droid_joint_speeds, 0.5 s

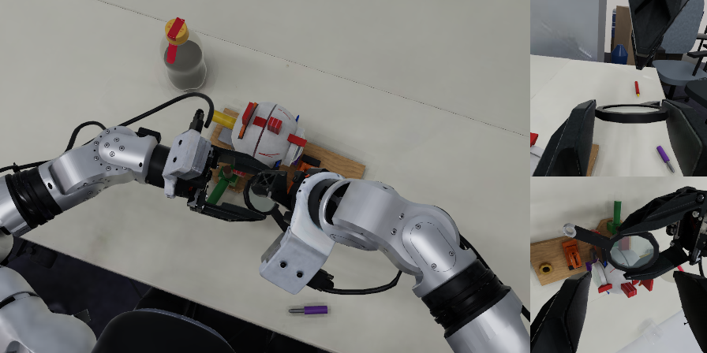R joints -121 -71 93 -12 24 -28 57, 245 -21 236, 13 48 -87, 11 87 49, 58. L joints -46 67 -45 -16 -73 3 -42, 249 4 199, 4 -100 -5, -100 -5 9, 47. Camera 84 -55 941, 24 8 -97, 31 -95 0

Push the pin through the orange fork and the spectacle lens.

[0.19, -0.39, 0.14, -0.19, 0.19, 0.19, -0.13, 0.28, -0.17, 0.04, -0.10, -0.27, 0.53, 0.17, 0.42, 0.95]
